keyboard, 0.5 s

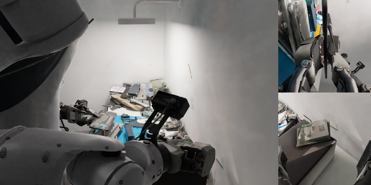R 111 290 457, 65 25 72, 74 1 -68, 121. L -167 398 845, 99 14 -9, 14 -99 1, 5. Camera 483, 0 33 94, 100 0 0

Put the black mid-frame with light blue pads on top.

L> a6 f14 s12 e7 x5
